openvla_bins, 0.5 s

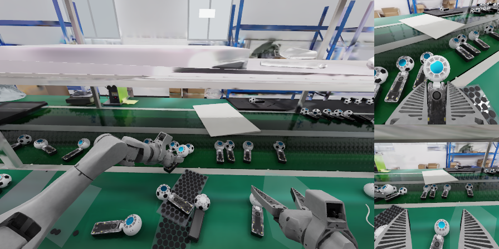R 282 217 495, 2 -13 99, 100 5 -1, 119. L -48 173 783, 42 26 87, 83 28 -49, 44. Base. Camera 632, 2 -87 -49

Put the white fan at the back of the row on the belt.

128 128 128 128 128 128 253 169 109 162 128 116 121 0 128 128 128
